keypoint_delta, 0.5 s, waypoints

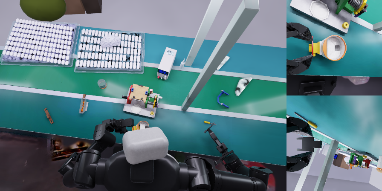R 455 1297 205, -44 19 87, -37 -93 2, 45. L -84 1318 224, 49 87 5, 7 1 -100, 43. Camera 1389, 0 94 34, 100 0 0

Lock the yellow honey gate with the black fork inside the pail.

R294461554492282484544370460 L500500500501500495500500504
